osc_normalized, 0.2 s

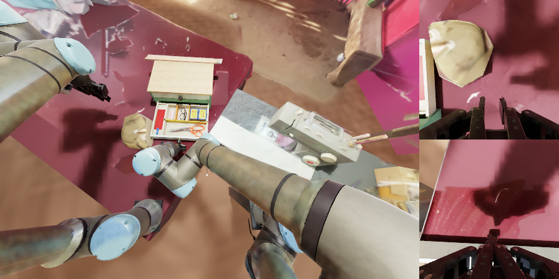R 343 158 53, 39 -3 -92, 3 100 -2, 0. L 554 488 186, 0 0 -100, 10 99 0, 24. Camera 180 -2 680, 30 -3 -95, -3 -100 2

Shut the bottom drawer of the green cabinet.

[-0.005, 0.001, -0.083, 0.008, -0.013, -0.016, 1.00, 0.000, 0.000, 0.000, 0.000, 0.000, 0.000, 0.45]
